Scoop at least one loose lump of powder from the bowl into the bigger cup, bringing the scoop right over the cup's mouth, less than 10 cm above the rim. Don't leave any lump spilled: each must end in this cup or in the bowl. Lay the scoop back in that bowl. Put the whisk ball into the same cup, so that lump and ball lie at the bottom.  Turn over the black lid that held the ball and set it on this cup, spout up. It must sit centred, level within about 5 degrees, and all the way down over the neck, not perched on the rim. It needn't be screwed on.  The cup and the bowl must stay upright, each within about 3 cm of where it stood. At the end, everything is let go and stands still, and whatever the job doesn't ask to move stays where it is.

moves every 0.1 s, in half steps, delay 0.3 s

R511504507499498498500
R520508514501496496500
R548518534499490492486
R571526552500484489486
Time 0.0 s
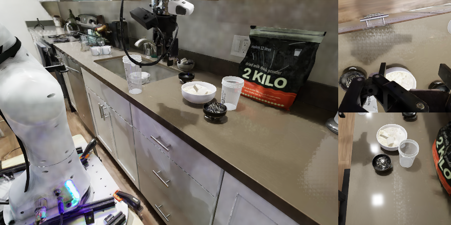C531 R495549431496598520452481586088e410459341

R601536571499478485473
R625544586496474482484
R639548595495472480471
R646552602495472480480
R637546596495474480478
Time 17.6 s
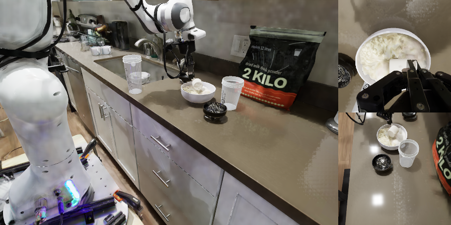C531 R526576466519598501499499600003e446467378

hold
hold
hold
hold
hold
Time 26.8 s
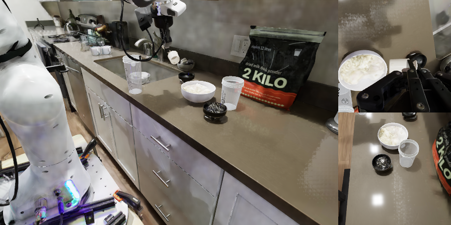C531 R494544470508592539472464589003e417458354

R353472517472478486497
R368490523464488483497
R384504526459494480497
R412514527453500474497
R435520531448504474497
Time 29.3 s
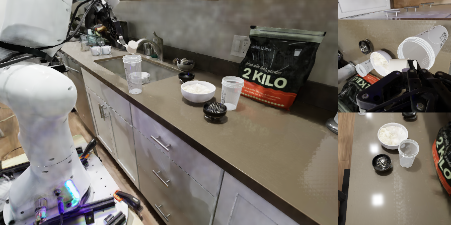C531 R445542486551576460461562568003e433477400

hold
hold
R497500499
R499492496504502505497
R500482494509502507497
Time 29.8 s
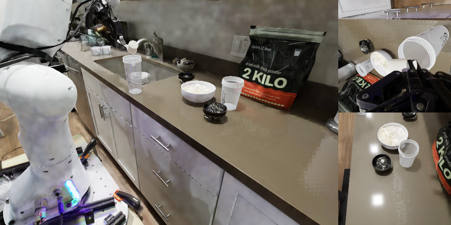C531 R445542486551576459461562568003e433476399

R511466488522500514497
R524454483532498519497
R554460466539496520497
R579472447538494518497
R612508427532494514497
R633540413526492508497
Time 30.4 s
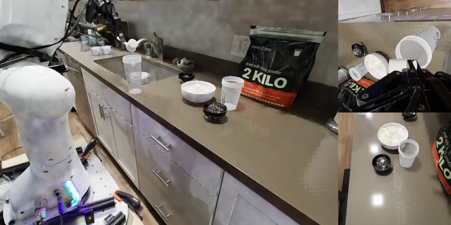C531 R445538487542584466456551574003e433473393

R647566406523492505497
R652580402521492505497
R650582403521492505497
R649580404519492506497
R644578409519492506497
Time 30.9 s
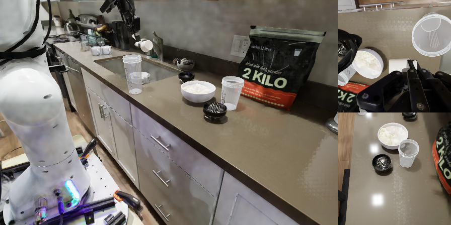C531 R467539480529595486446528580003e427462372

R639576413520490508497
R637576418520490508497
R636576421520490510497
R633576426520490510497
R631578433520490510497
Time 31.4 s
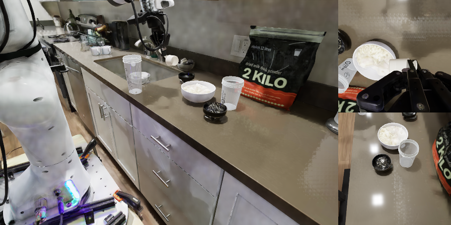C531 R497551466522598500441513580003e425460364

R614580445518490509497
R597582456515492507497
R560578473510494505497
R535574486507496502497
R511566496
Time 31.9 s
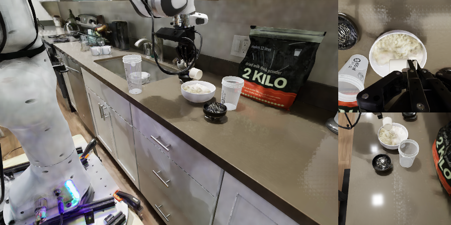C531 R523563453514598514436498577003e434461364

R500562500
R495560498
R492558494
R491554493
R491550493
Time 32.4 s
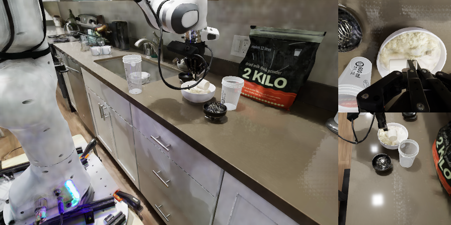C531 R530574451512598518435494576003e442463366

R493542492
R493534492
R493526492
R493520492
R495518491
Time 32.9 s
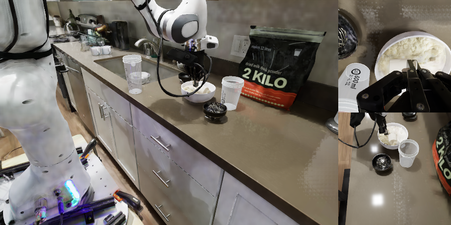C531 R530580452511598519435493576003e445464368

R495516491
R495516491
R495510493
R497504497
hold
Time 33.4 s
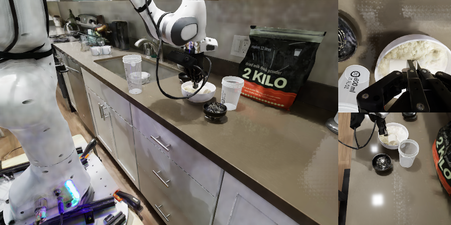C531 R530582451512598519435493576003e446464368

hold
R500496500
R500496500
R501496497
R501496497
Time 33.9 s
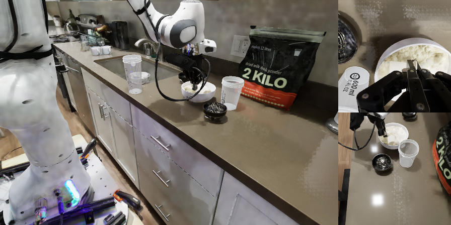C531 R529584451513598518434495575003e446464368

R501496497
R501496497
hold
hold
hold
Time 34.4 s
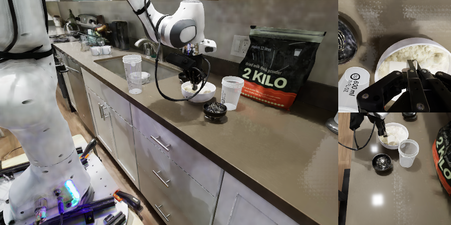C531 R529584451513598518435494575003e446464368

hold
hold
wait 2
R497500499499500503525
R497500499499500503525
R497500499499500503523
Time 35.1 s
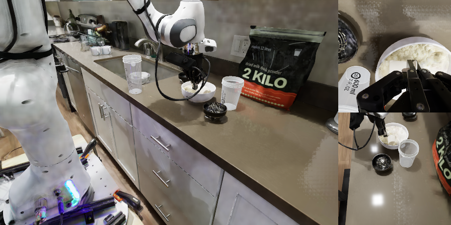C531 R530583451513597518435495575003e446464368

R500500500499500503513
hold
hold
hold
hold
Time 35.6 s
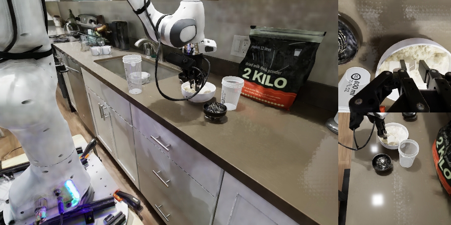C531 R529583450512598518435495576028e446464368

hold
hold
hold
hold
R498494501
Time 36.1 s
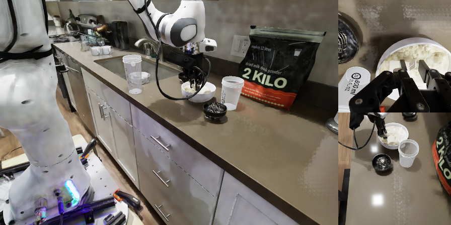C531 R529583450512598517435495576028e445464368

R498486501
R501472491
R504460482498500501500
R518458454495500504510
R531460430490498508510
R552478399485498512520
R570496380482498515512
R575512381482496515519
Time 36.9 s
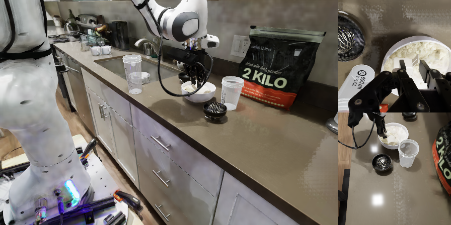C531 R531578447511598515435496576034e444464366

R574520390481496513509
R561524419486494509512
R547522447490494508500
R529516475493494505500
R516510492494494502500
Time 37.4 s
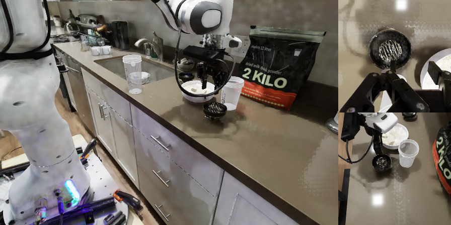C531 R542577424502600504437499577059e447464364

R511506500496494501500
R507504502
R505504502
R505504502
R505506502
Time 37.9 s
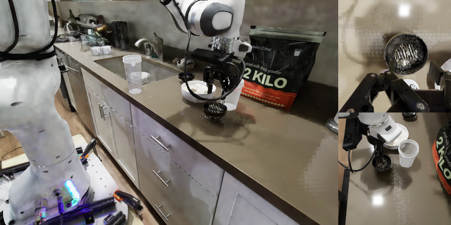C531 R546579419499600500436499577062e452466364

R503504503
R503502501
hold
hold
hold
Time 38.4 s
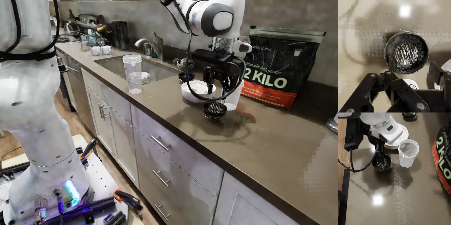C531 R547579420499600500435500576062e452466364

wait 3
R499508498
R499516498
R499534496
R498550494
R499562496
R499568498
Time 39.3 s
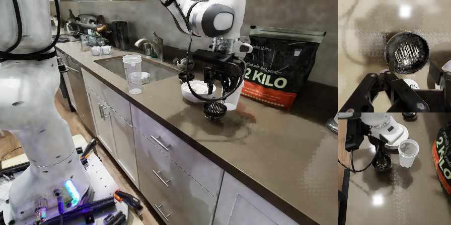C531 R547580419499600499434500576062e453466365

R499562498
R500554500502502495500
R500538500502502495500
R500528500502502495500
R498516501502502495500
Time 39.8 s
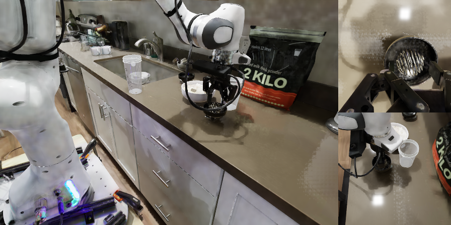C531 R547590419497600498434499575062e457469366

R498510501502502495500
R498506501502502495500
R497506499502502495500
R497506499502502495460
R497506497502502495460
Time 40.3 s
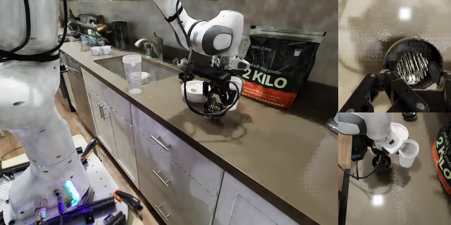C531 R547593419497600499434499575062e459470366

R497502497501502497460
R495498498499502498460
R495498498499502498460
R495498498500502500460
R495498498
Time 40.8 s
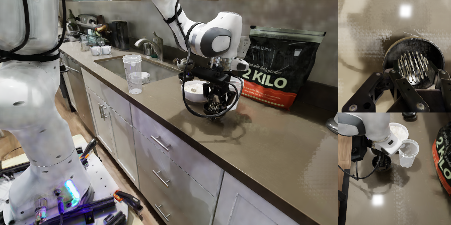C531 R547594419499600500434499575050e459470366

R497498497
hold
hold
R500490500
R500480500
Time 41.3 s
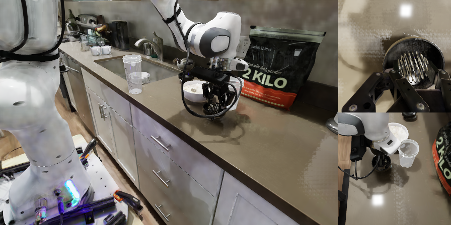C531 R547594419499600500434500575050e458469366

R495460504
R487440507
R466424523
R446412538
R414414562
R389420577
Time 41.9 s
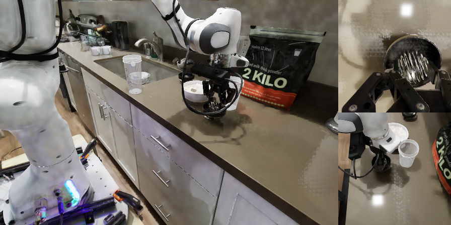C531 R547590419500600499434501576050e455468366

R371428585
R363434588
R361436587
R363436586
R365436585
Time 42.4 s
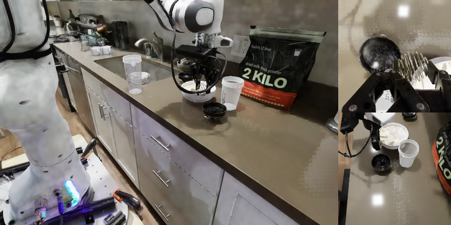C531 R532576430501600499434502575050e444463365

R366436585
R366436585
R367436587
R367436587
R370434590502502506490
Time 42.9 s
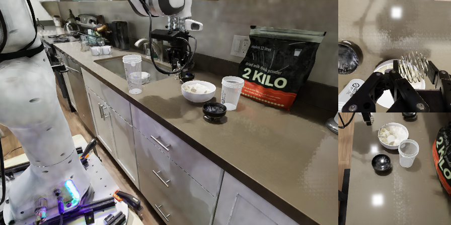C531 R508565447502600499434502575050e431460363

R372430594502502506490
R373428597503502508490
R373434597503500508490
R375438597501500510490
R385456589501500510490
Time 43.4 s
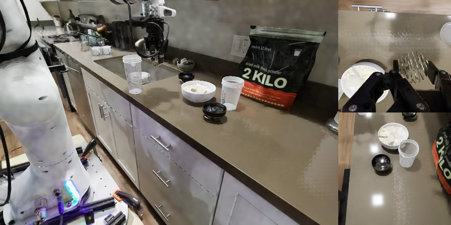C531 R484555462504600499435503576050e423459362

R394472586500500511490
R414494576500500511490
R430508567498500511490
R455512552497500510490
R471510544498498507490
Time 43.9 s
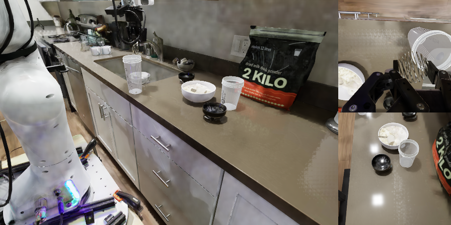C531 R462547476504600501435502576050e420459363

R485504535498498505490
R492496530
R495492527
R496490525
R495490523
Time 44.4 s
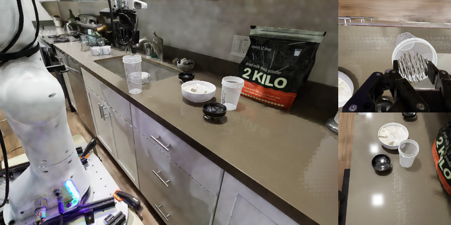C531 R454550481502600500435501576050e423460367

R495492521
R496492518
R498496511
R500498506
R500498500
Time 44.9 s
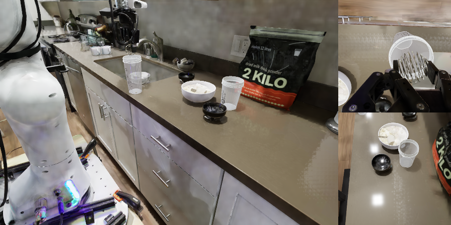C531 R454549483501600500435500576050e424460368

hold
R501498496
R501498496
R501500496
R501500496
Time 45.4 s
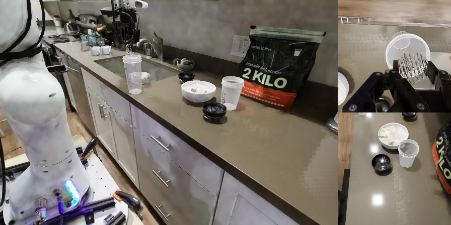C531 R454549485500600499435500576050e426461370

R502500495
R502500495
R502500495
R501500496
R501500496
R499500496
hold
R501502496
R501502496
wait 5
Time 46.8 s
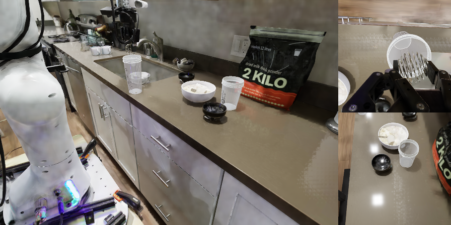C531 R454549484500600499435501576050e425461369

R499506503
R499514503
R499528503
R499540504
R501542508
R501538510
R502528512
R503518514
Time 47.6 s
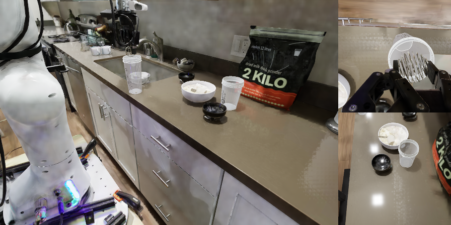C531 R453552483500600498435501576050e425461369

R503510514504500501516
R501508516504500501516
R501506515503500501516
R501506510503500501510
R501506508
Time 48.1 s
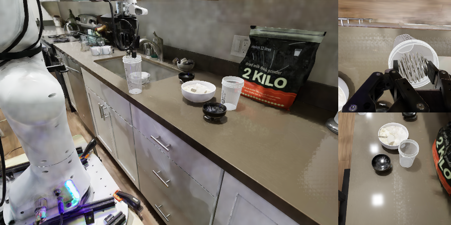C531 R454555483500600499435501576053e426461369

R500504506
hold
hold
hold
hold
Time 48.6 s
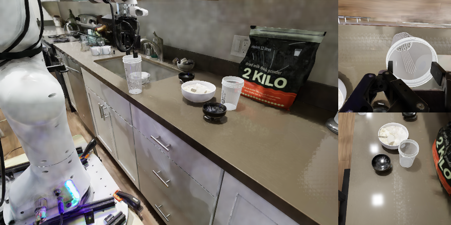C531 R454556484500600500435500576066e426461370

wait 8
R507490495
R514484491
R538476474503492503500
R560470458506484504500
R590474435516472509494
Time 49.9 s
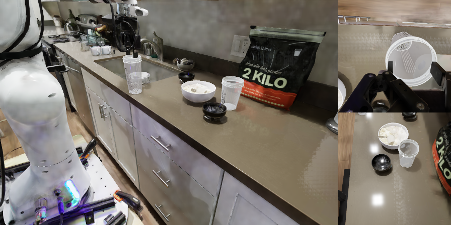C531 R454556484500600501435499576066e426461370

R608482416522464514494
R624498401530454513492
R631508397536448511500
R630520398539446508491
R627528403542446506495
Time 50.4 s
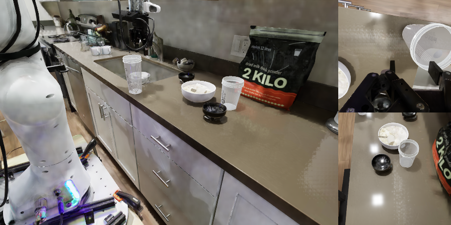C531 R469551478495600508425492566060e425460366

R625534408544446504492
R624538412545446501500
R625542416548446498493
R628546424550448497500
R631550427549448496491
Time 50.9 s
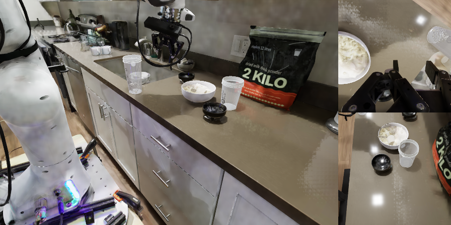C531 R497554459484595527409475533049e427459359

R632550429549448496495
R634550436551450495492
R638550441554450492500
R642556444556452489492
R644560445559454488500
